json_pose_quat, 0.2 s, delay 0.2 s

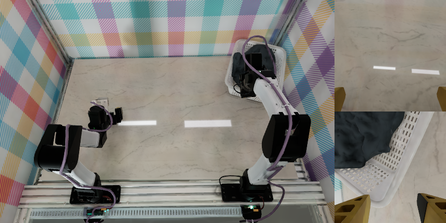R 423 -343 162, 49 -19 -85, -87 -7 -49, 46. L 378 296 57, 86 6 -51, 8 -100 1, 93. Camera -172 -2 965, 51 1 -86, -1 -100 -2
{"right": {"position": [0.423, -0.343, 0.162], "rotation": [0.109, -0.685, 0.675, -0.253], "gripper": 0.046}, "left": {"position": [0.378, 0.296, 0.057], "rotation": [0.014, -0.868, -0.036, -0.494], "gripper": 0.093}}

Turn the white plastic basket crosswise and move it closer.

{"right": {"position": [0.421, -0.357, 0.153], "rotation": [0.098, -0.611, 0.767, -0.171]}}
